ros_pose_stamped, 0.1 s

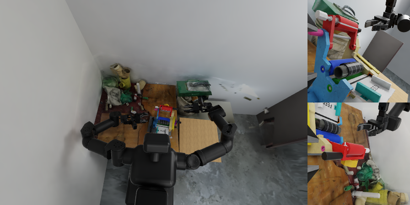R 477 -254 289, 2 91 -41, 99 -8 -12, 36. L 381 96 226, 30 -91 -28, -57 6 -82, 63. Camera -85 14 1424, 47 2 -88, 9 -100 2
right_pose: {position: {x: 0.4769, y: -0.2543, z: 0.2885}, orientation: {x: -0.638, y: -0.545, z: -0.363, w: 0.405}}
right_gripper: {position: 0.0360}
left_pose: {position: {x: 0.3810, y: 0.0965, z: 0.2262}, orientation: {x: 0.338, y: -0.725, z: 0.596, w: 0.068}}
left_gripper: {position: 0.0634}

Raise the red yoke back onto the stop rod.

finished: true
